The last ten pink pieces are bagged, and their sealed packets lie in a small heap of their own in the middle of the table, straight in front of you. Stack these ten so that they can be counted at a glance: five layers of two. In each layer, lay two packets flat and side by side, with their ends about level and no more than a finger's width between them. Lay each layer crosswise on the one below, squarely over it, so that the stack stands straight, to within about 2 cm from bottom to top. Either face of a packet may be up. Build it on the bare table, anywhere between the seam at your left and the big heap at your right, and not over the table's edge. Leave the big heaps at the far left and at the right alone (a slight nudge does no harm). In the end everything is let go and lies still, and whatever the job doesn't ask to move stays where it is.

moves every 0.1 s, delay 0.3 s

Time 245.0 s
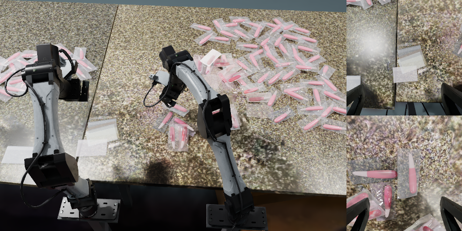C554 R498752451493599515549490587090 L414703416501589545600501497098

R510508502495501501500
R519515505492502503500
R523527506489502505500
R527543508486503506500
R518554502482503505500
R508560497480502505500
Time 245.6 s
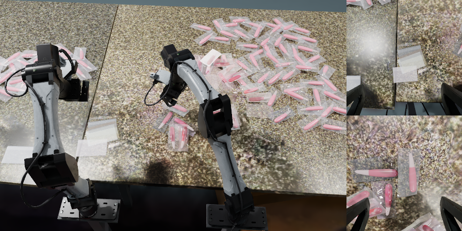C554 R500750451490599514549493587090 L414703416501589545600501497098

R500554495482501503500
R497545495485501502500
R497536497490501501500
R498534498493501501500
R500532497494501501500
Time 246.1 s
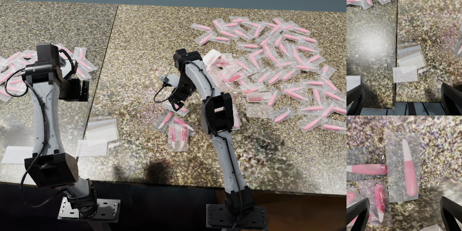C554 R505764453486599498553510584090 L414703416501589545600501497098

R500533495494501500500
R502533492492501499500
R501529492493501499500
R501527494494501499500
R501528493493501499500
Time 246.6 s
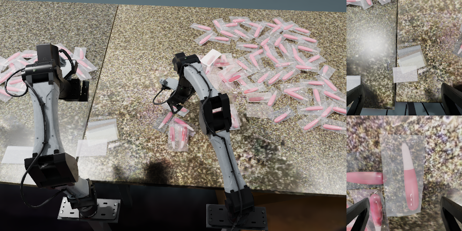C554 R504770454484599496552512584090 L414703416501589545600501497098

R501525493493501499500
R501525493493501499500
R501525493493501499495
R501525493493501499495
R501525493493501499490
R501521494494501499490
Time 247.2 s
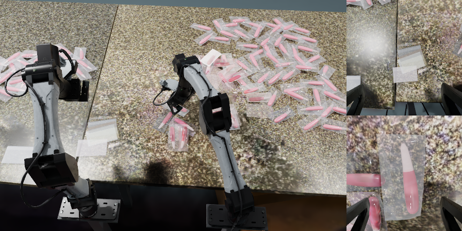C554 R504771454484599496552512584089 L414703416501589545600501497098

R501511496497501499490
R501509498498501499490
R502508497498500499490
R502507498498500499490
R502500499498500499490
